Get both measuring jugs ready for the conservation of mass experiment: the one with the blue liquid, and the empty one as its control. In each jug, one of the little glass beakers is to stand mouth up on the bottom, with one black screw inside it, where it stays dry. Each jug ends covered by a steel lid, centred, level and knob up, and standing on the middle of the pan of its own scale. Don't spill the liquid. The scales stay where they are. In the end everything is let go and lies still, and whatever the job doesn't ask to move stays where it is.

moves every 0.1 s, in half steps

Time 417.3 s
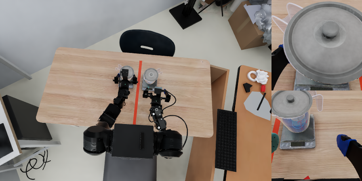C573 R539765337512551585599500485094e550733243 L489778368506550586600501493086e465730279

L498502500500500500510
L500500500500500500508
hold
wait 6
L497504488
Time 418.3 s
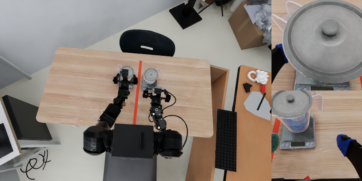C573 R539765337512551585599500485094e550733243 L489778368506550586600501493094e464730279

L497506476
L498508462
L497506454
L496494442
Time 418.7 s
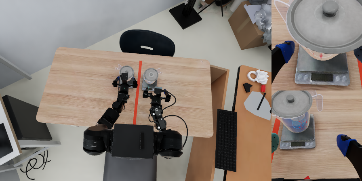C573 R539765337512551585599500485094e550733243 L488779361505550586600501493094e461733272

L494486430
L497488452
L491464456
L481434449
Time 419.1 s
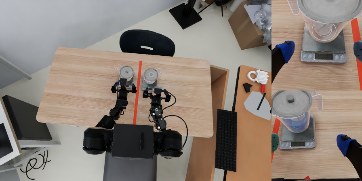C573 R539765337512551585599500485094e550733243 L485775350505551586600501493094e454735263

L481430451
L490444461
L495468480
L500488492e507502482
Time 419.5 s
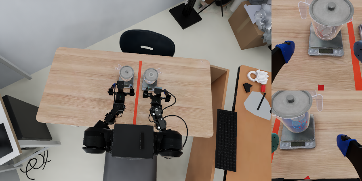C573 R539765337512551585599500485094e550733243 L483765344506550587600501493094e447734256

Le513504487
hold
hold
hold
hold
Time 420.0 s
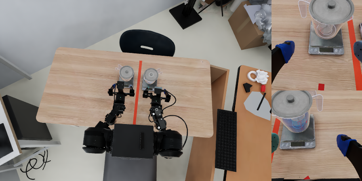C573 R539765337512551585599500485094e550733243 L483766343506550586600501493094e448734255

hold
hold
hold
hold
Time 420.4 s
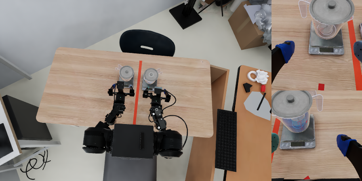C573 R539765337512551585599500485094e550733243 L483766343506550586600501493094e449735255

hold
hold
hold
hold
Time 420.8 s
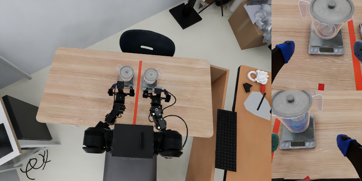C573 R539765337512551585599500485094e550733243 L483766343506550586600501493094e449735255

hold
hold
hold
hold
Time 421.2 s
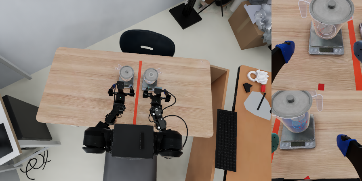C573 R539765337512551585599500485094e550733243 L483766343506550586600501493094e449735255

done
